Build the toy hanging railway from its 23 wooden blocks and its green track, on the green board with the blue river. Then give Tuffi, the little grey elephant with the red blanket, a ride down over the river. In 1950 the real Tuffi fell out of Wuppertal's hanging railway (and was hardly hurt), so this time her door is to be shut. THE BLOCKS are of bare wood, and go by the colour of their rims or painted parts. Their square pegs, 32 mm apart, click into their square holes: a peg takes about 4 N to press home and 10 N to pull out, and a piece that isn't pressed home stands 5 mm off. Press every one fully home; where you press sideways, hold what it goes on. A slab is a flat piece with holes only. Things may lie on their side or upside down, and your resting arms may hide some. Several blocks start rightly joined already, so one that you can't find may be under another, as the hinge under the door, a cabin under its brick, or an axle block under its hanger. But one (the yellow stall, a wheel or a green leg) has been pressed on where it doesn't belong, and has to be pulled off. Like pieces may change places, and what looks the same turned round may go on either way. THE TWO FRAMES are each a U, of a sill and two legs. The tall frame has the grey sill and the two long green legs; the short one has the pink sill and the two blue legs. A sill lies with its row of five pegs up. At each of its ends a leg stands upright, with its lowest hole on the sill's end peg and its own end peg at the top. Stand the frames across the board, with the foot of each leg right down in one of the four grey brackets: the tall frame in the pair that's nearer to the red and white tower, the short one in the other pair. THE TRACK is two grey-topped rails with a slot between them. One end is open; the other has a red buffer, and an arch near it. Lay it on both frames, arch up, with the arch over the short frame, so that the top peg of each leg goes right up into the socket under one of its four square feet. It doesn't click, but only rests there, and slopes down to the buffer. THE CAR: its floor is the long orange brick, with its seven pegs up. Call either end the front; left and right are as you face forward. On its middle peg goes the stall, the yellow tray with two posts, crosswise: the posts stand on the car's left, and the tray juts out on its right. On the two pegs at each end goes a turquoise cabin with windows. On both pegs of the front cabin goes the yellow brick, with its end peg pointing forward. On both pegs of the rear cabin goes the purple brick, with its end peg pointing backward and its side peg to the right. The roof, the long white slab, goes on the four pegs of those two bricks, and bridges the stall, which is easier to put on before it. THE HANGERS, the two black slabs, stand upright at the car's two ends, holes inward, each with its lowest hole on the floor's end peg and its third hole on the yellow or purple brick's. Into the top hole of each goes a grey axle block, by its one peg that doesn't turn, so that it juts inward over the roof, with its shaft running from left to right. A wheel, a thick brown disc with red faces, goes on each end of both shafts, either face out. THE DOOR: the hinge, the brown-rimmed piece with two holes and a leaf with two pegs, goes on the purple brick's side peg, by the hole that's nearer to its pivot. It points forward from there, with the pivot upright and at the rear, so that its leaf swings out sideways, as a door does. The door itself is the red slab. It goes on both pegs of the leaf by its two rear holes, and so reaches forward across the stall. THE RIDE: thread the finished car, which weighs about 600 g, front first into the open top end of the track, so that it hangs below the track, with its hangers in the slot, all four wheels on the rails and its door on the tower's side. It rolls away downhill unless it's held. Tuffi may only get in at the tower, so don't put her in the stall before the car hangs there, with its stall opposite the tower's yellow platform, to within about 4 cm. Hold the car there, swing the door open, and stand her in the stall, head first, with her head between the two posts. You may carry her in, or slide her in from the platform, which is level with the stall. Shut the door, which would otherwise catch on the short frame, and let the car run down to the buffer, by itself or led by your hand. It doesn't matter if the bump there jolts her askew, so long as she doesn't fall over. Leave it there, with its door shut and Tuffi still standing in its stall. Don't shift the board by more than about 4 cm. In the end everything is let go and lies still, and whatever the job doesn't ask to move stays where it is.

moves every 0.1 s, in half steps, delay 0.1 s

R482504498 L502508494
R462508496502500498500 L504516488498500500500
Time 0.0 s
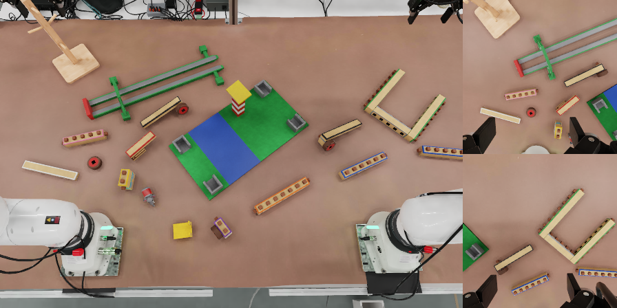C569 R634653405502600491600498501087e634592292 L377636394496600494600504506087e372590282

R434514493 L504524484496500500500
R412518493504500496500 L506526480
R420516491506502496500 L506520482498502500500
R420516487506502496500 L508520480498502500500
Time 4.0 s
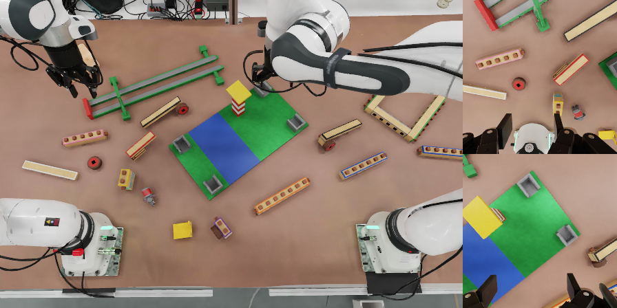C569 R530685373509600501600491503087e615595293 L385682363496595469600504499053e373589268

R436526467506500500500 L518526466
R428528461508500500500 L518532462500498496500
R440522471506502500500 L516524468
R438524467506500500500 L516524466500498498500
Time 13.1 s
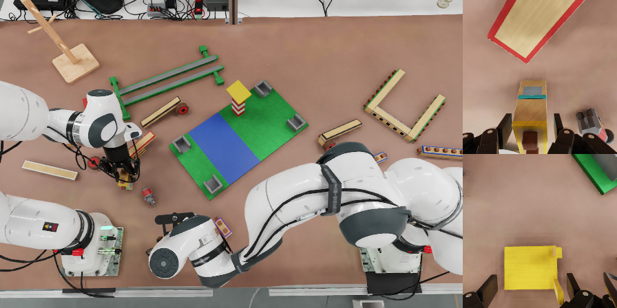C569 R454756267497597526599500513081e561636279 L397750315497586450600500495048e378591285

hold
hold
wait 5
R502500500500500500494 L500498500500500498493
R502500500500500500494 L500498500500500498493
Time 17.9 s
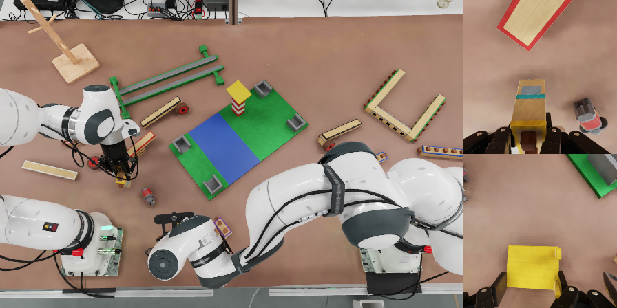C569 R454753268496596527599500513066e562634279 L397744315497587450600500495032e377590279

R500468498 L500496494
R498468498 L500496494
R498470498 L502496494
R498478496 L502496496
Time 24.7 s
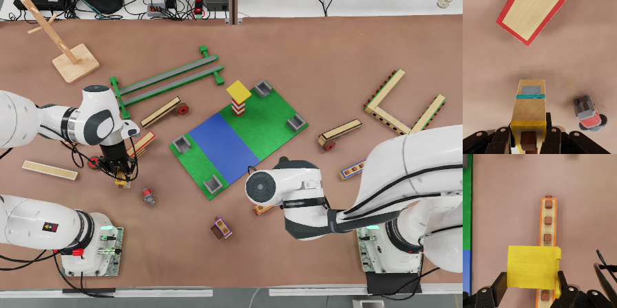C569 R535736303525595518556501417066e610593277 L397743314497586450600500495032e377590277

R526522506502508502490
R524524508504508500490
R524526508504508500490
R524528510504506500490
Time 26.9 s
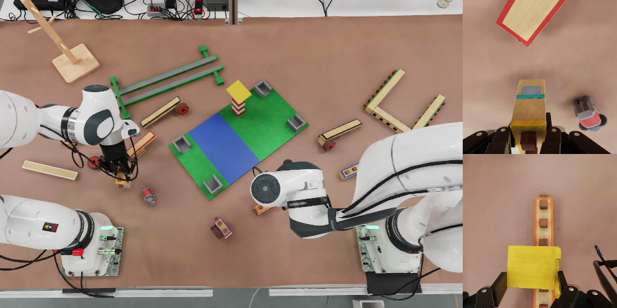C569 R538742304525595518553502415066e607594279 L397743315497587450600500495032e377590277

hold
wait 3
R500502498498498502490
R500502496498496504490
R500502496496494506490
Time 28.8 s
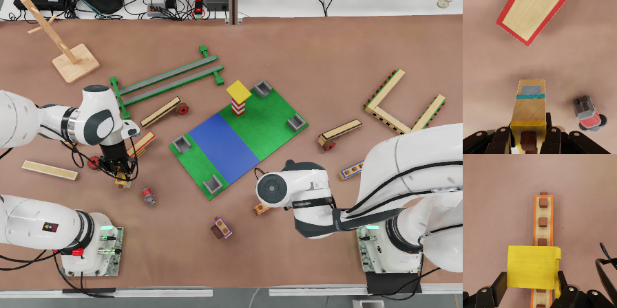C569 R539743303521596517555503416066e609594279 L397743314497586450600500495032e377590277

hold
R500502496
R500502496
R500502496
R500502496
R500500496
R500500496
R500502496500500500490
R498504496504502498490
R498504496
R498506496
R498506496
R498508496
R498508496
R498508498
R498510498
R498510498
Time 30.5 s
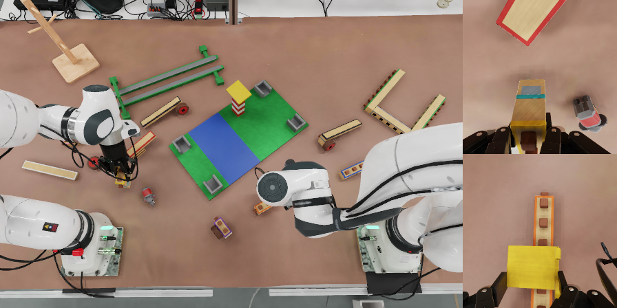C569 R539744303521596517555503416066e609594279 L397743314497586450600500495032e377590277

R498512498
R498512500
R498512502
R496510504
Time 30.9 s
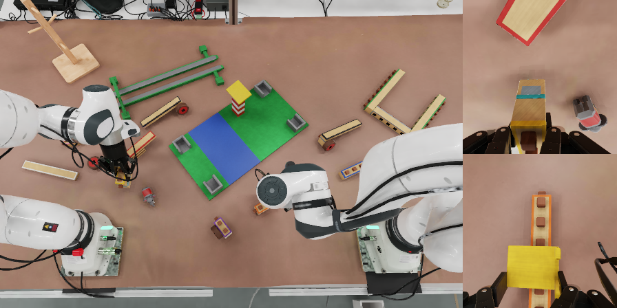C569 R539744303522596518554503416066e608594279 L397743314497586450600500495032e377590277

R496510504
R496512504
R496512502
R496512502
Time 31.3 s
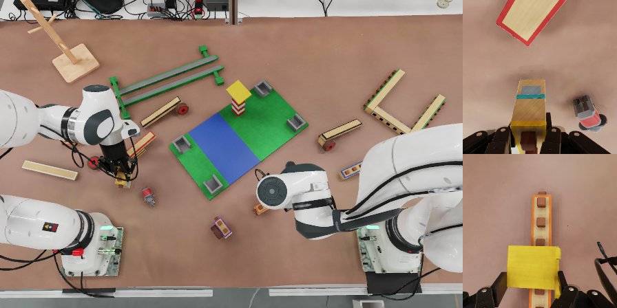C569 R539745303522596518554504416066e608594279 L397743314497586450600500495032e377590277

R496512502
R496512502
R496512502
R496512502
R496512500
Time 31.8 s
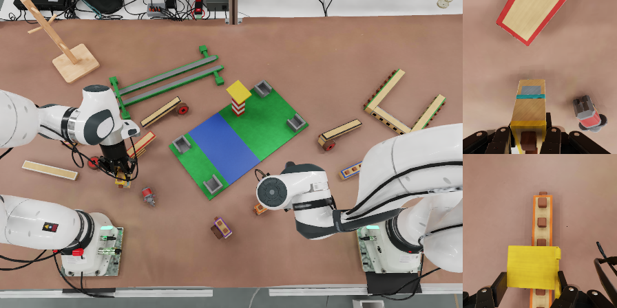C569 R539745303521596519554505416066e608594279 L397743314497586450600500495032e377590277

R496512500
R498512500
R500512500
R498504502
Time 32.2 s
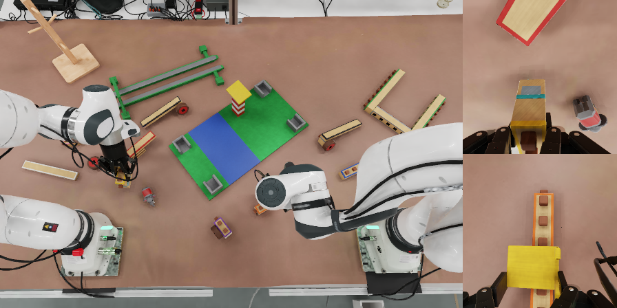C569 R539746303522596519555504416066e607595280 L397743314497586450600500495032e377590277

R498498504
R498498504
R498498504
R498498504
R498498504
R498498504
R498498504
R498498504
R498498504
R498502504
R498508504
R498514502498500502490
R496518502498500504490
R496524502
R496530502498500506490
R498532502498500506490
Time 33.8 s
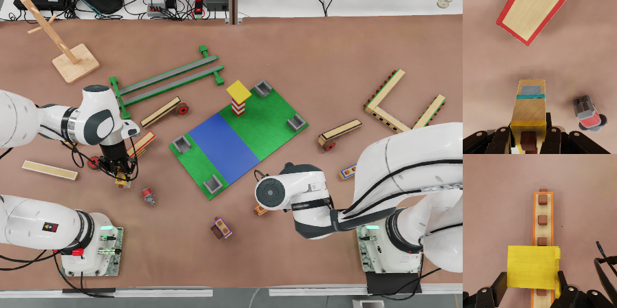C569 R539747303522596519554504416065e606595280 L397743314497586450600500495032e377590277

R500532500
R500530500
R500530500500498504490
R500530500
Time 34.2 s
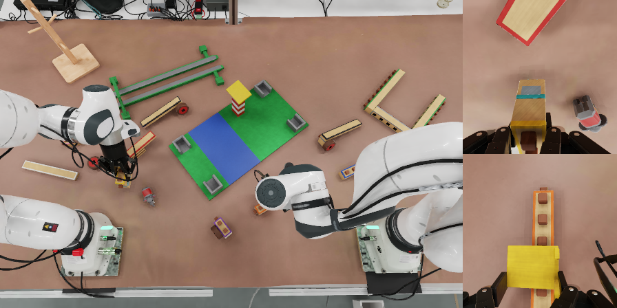C569 R538747303521596519554505416065e606595280 L397743314497586450600500495032e377590277

R502528500
R502528498
R504528498496498504490
R504528498496498504490e484506500
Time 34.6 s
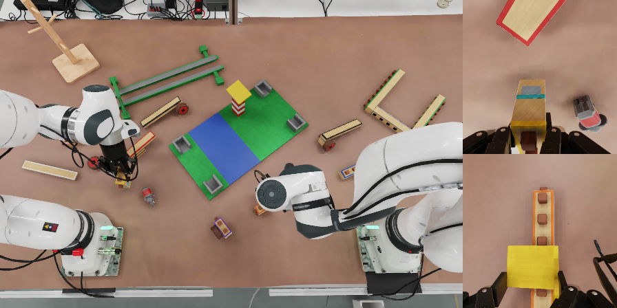C569 R538747303520596520554506416065e606595280 L397743314497586450600500495032e377590277

R502528498496498504490e482506498
R504520498496498500490
R504510496494498498490
R506504494494498496490
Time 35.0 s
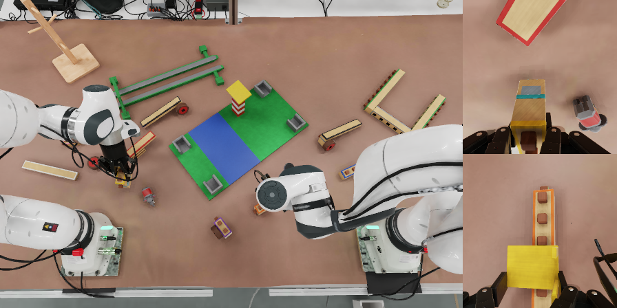C569 R538747304520596521554507416065e605595279 L397743314497586450600500495032e377590277

R506500494494498496490
R506500494494498496490
R506500494494498496490
R506500494494498496519
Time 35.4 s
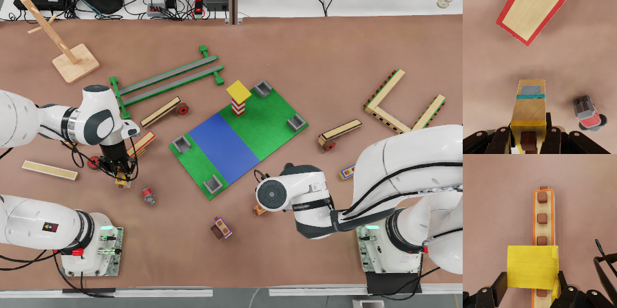C569 R538747304520596520554507416065e605595279 L397743314497586450600500495032e377590277

R506500494494498496519
R506500494494498496519
R506498494494498496513
R500494492
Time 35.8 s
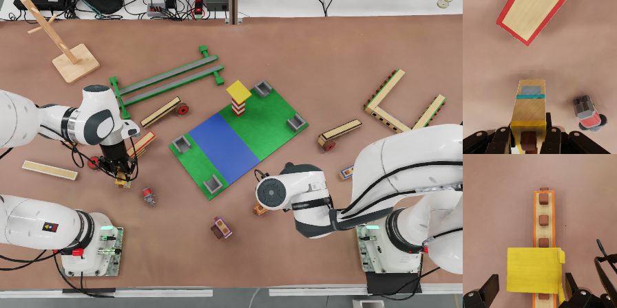C569 R539748304521596519554505416084e605595280 L397743314497586450600500495032e377590277

R498490492
R498488494
R502490496
R506490500
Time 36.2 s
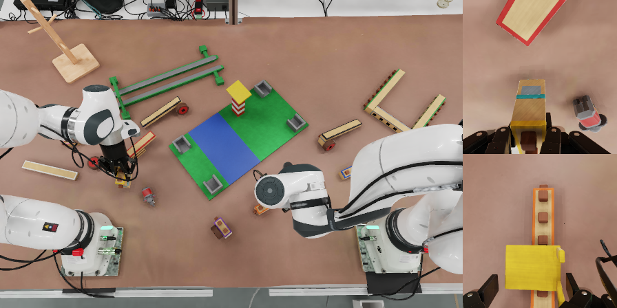C569 R538748303521596517555503416085e604596280 L397743314497586450600500495032e377590277

R506492502
R506492502
R504492502
R502492502
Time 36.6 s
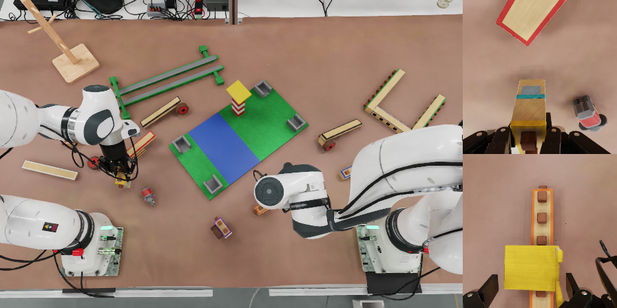C569 R538748303522596518555503416085e604596279 L397743314497586450600500495032e377590277

R502492502
R502494500
R502496500
R504500498
R504502498
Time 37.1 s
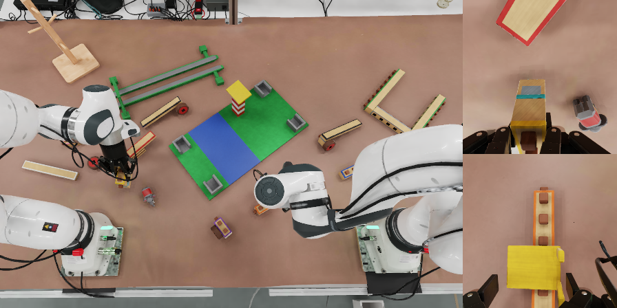C569 R538747303522596518555503416085e605595279 L397743314497586450600500495032e377590277

R506502498
R506502498
R504502498
hold
hold
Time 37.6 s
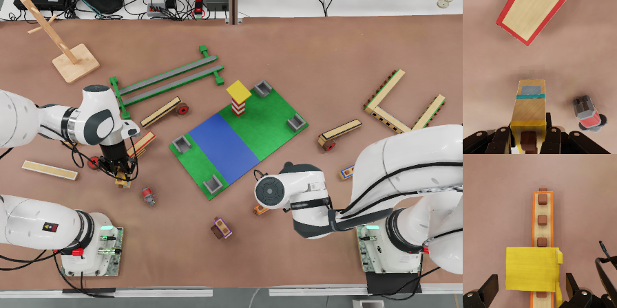C569 R539747303522596518555503416085e605595279 L397743314497586450600500495032e377590277

hold
hold
R498500500500500502460
R498500500500500502460
R498502500500500502460
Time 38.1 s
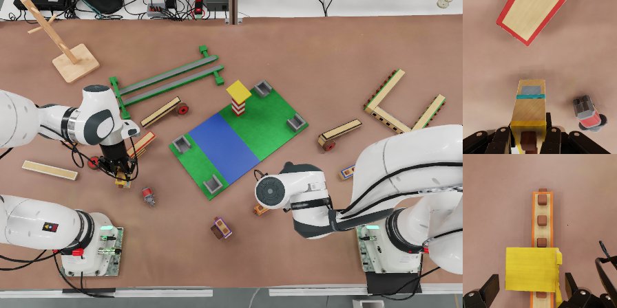C569 R539747303522596518555503416075e605595279 L397743314497586450600500495032e377590277

R498502500500500500460
R498504498500500500460
R498504500500500500460
R498504500500500500460
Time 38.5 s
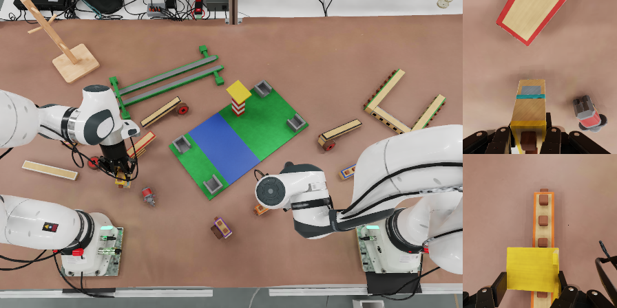C569 R539747303522596518555503416065e606595279 L397743314497586450600500495032e377590277

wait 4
R498508498
R498514498
R498522498500500502490
R498532498500500504490
R498540498500500506490
R498548498500500508490
R498552498500500508490
R498556498
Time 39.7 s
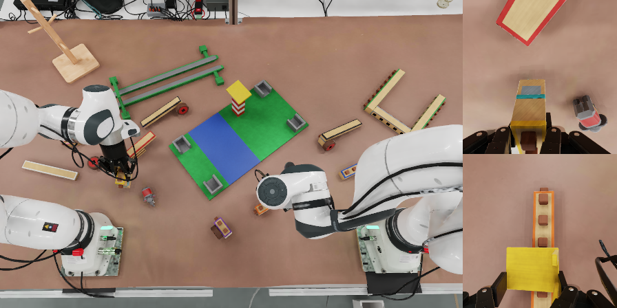C569 R539747303520596518554505416065e606595279 L397743314497586450600500495032e377590277

R496554498500500502490
R496554498502498500490
R498552498502498500490e452520502
R500552500502498502490e454518502
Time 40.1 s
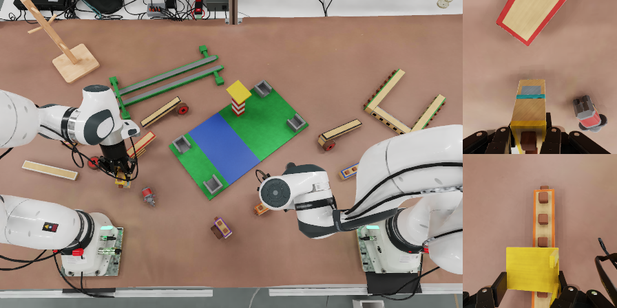C569 R539748303518596519554507416065e606595279 L397743314497586450600500495032e377590277

R502552500
R504550498498500504490
R504550494496500502490
R504548492494498502490
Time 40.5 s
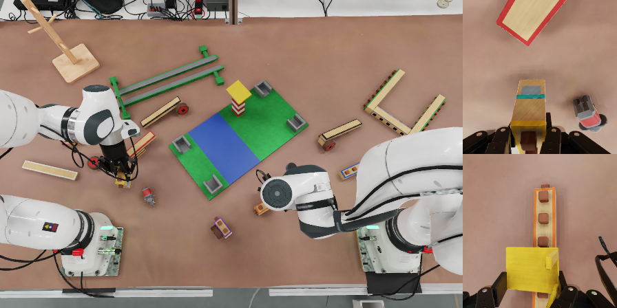C569 R538748304516597520554508416065e606595278 L397743314497586450600500495032e377590277

R504546490494498498490
R502546490492498498490
R502546492494498496490
R502546494494498494490
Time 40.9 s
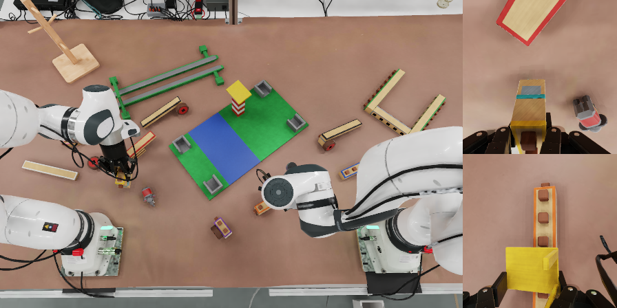C569 R538748304516597519553508416064e606595278 L397743314497586450600500495032e377590277

R504546494496498492490
R506546494498498490490e450520495
R508546492498498490490e450520493
R508546490500498492490
R506546490500498494490
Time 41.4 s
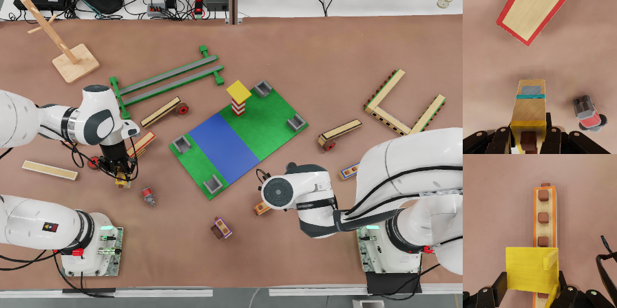C569 R538748304516597519553508416064e606595278 L397743314497586450600500495032e377590277

R504546490
R504546490498498496490
R504546492496498496490
R504534492496498492490
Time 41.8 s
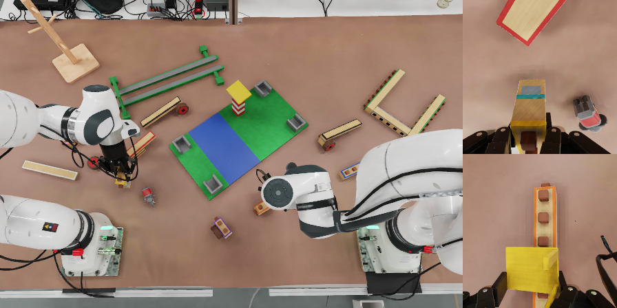C569 R538748304516597520554508416064e606595277 L397743314497586450600500495032e377590277

R506520492496498490490
R506512492496498488490
R506504492496498486490
R506504494498498488490
R504504496500498488490
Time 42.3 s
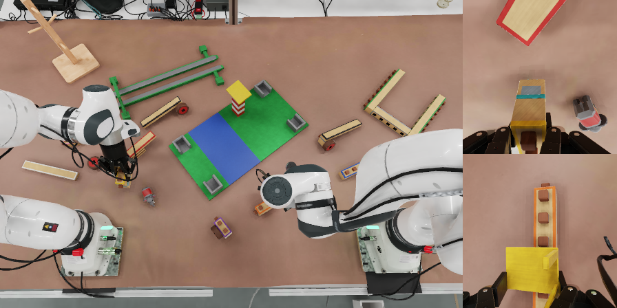C569 R539748304517597518554506416064e606595277 L397743314497586450600500495032e377590277

R500504498500500490520
R500504498500500490521
R500504498500500492521
R498504500502500492513
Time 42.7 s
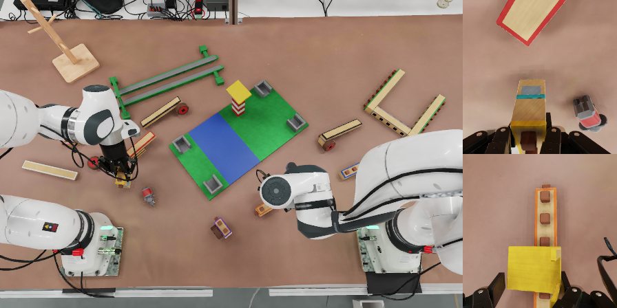C569 R539748303519597518554505416077e605595277 L397743314497586450600500495032e377590277

R494504502502500494500
R492504502
R494506502
R498504502
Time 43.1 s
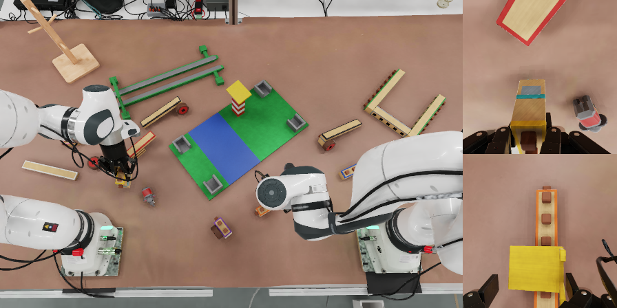C569 R539748303521596518555504416084e604595277 L397743314497586450600500495032e377590277

hold
hold
R502496502
R502496502
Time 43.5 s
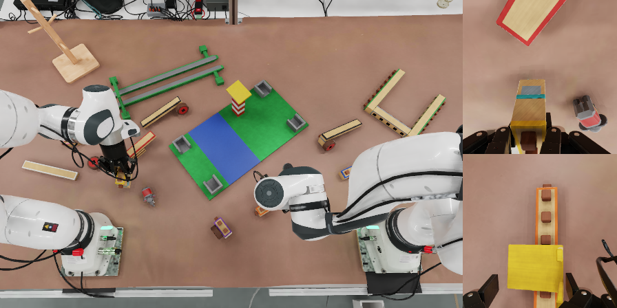C569 R538749303522596518555504416084e603596277 L397743314497586450600500495032e377590277

R502496502
R502496502
R502496502
R502496502
R502496502
R502496502
R502496502
R502496502
R502496502
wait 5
R504500498
R504500498
R504502498
hold
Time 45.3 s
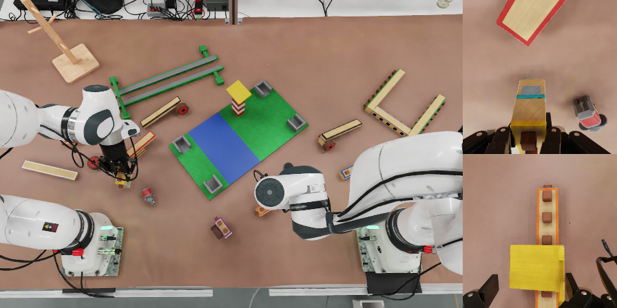C569 R539749303522596518554504416084e603596277 L397743314497586450600500495032e377590277

hold
hold
hold
hold
R498500500500498500460
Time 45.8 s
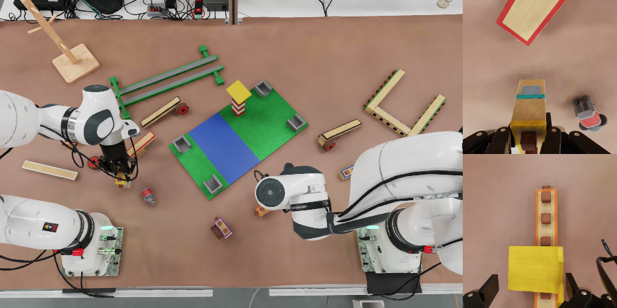C569 R539749303522596518554504416084e604596277 L397743314497586450600500495032e377590277

R498500500500498500460
R498500500500498500460
R498500500500498500460
R498500500500498500460
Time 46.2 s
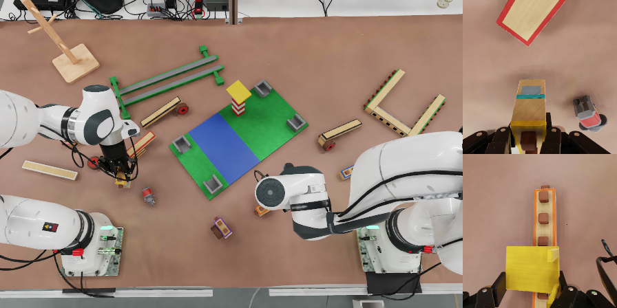C569 R539749303522596518554504416065e604596277 L397743314497586450600500495032e377590277

R498500500500498500460
R498500500500498500460
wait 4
R498506500
R498514500
R498524500500500504490
R498536502500500506490
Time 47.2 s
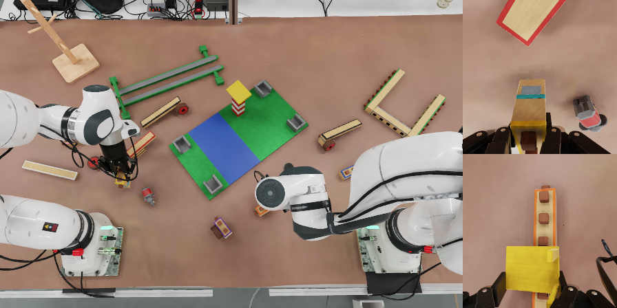C569 R539749303522596519555504416065e604596277 L397743314497586450600500495032e377590277

R498548500502500510490
R500558500502502512490
R500564498500502510490
R500568496498502506490
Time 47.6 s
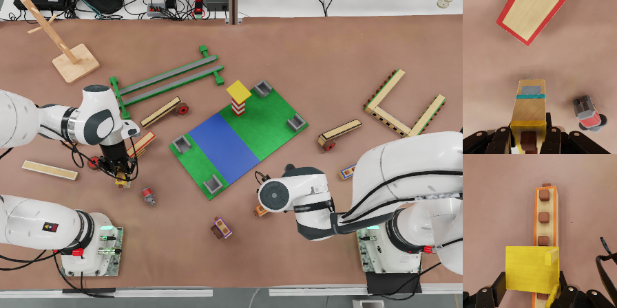C569 R539749303518596520555507417065e604595277 L397743314497586450600500495032e377590277

R500564498e442524489
R498564498500502502490e440526485
R500500500500500500490
hold
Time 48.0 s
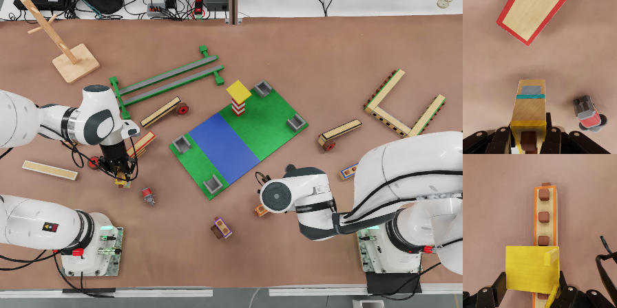C569 R538749303517596521556508417064e605595277 L397743314497586450600500495032e377590277

hold
hold
hold
Re500500508
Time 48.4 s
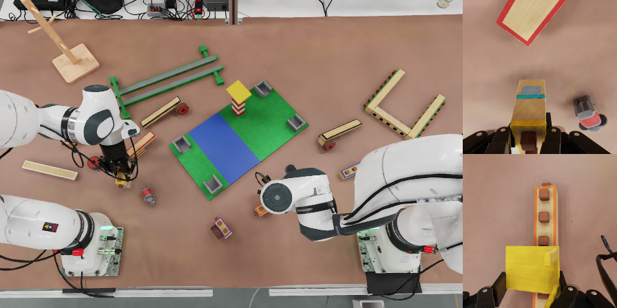C569 R538749303516596522556509418064e605595276 L397743314497586450600500495032e377590277

Re500500508
hold
hold
hold
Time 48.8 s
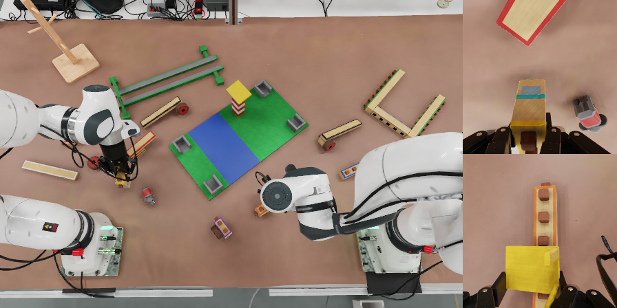C569 R538749303517596521556508417064e605595276 L397743314497586450600500495032e377590277

hold
hold
hold
hold
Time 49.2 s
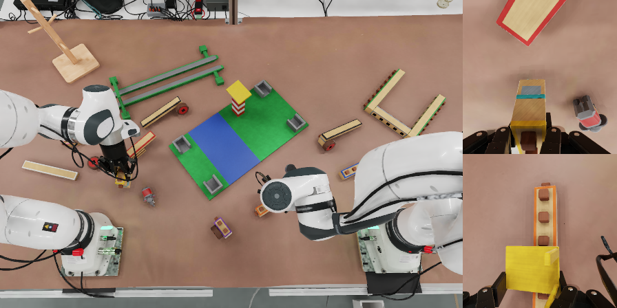C569 R538749303517596520556508417064e605595277 L397743314497586450600500495032e377590277

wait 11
R498496500
R498492500
R498490500
R498486500
R498482498
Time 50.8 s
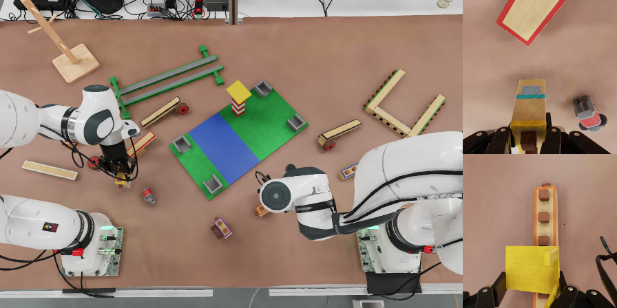C569 R538749303518596521555508417064e605595277 L397743314497586450600500495032e377590277

R500480498
R500478496
R500476496
R502480494
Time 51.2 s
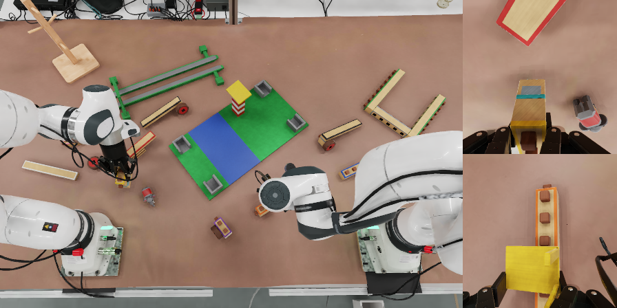C569 R538748304518596521555508417064e605595277 L397743314497586450600500495032e377590277

R502484494
R504488492
R504490492
R504492492
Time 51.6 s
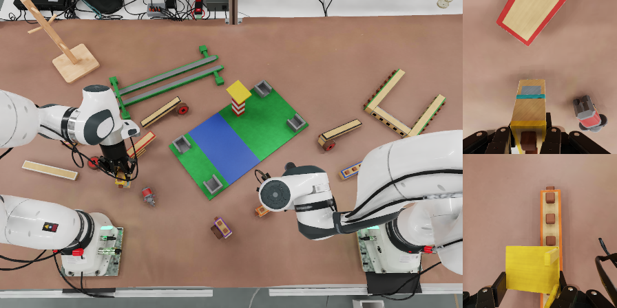C569 R538746304518596521555508417064e606594277 L397743314497586450600500495032e377590277

R504492492
R504492492
R504494492
R506496494
R506500494
